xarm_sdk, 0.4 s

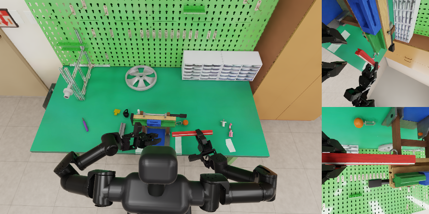R 435 -250 207, 93 37 -6, 7 -3 100, 25. L 362 15 254, 37 -85 -37, -79 -50 36, 39. Camera -151 -29 1428, 54 2 -84, 4 -100 0
right.set_servo_cartesian([435.2, -250.0, 206.8, 93.3, -2.9, 111.6])
right.set_gripper_position(196)
left.set_servo_cartesian([362.4, 14.5, 253.6, 136.1, -58.8, -18.3])
left.set_gripper_position(309)

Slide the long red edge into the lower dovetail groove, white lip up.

right.set_servo_cartesian([466.1, -278.1, 223.7, 90.1, -0.1, 105.3])
right.set_gripper_position(87)
left.set_servo_cartesian([366.1, 29.8, 231.7, 121.8, -61.3, -2.4])
left.set_gripper_position(312)
